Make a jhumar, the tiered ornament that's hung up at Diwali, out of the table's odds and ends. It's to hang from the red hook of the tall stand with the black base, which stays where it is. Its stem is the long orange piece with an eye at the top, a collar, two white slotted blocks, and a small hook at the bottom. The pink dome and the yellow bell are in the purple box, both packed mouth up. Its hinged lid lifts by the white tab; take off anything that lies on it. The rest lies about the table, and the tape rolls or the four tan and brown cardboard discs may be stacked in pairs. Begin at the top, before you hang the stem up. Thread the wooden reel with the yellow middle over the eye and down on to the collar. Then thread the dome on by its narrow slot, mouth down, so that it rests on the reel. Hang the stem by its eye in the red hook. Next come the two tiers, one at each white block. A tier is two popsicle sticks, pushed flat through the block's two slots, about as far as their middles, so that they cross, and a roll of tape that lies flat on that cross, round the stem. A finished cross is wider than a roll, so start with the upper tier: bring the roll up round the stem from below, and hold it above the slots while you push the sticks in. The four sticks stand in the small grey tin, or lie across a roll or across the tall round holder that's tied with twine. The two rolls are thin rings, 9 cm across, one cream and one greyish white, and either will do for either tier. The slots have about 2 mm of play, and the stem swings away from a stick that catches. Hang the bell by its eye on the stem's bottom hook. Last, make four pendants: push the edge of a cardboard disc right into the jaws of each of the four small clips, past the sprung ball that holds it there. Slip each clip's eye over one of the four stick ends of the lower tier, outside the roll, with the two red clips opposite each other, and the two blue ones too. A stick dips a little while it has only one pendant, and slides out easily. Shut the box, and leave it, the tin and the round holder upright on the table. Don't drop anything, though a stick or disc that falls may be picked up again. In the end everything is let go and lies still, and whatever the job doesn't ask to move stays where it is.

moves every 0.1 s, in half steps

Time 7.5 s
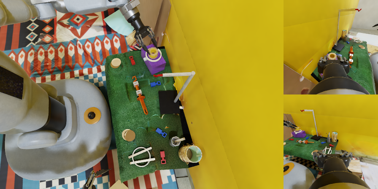C569 R478668230575555535544496410102e331632210 L516675376553559439423503436052e385638412

L459492404509504495490
L448512396505504497490
L444518397503504496490
L439526403
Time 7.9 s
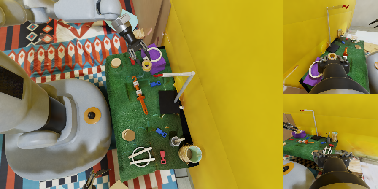C569 R478668230575555535544496410102e331632210 L506678356554560441423507437052e375642409

L437526404
L434530410496502499490
L432532412494502501490
L428536419493500503490
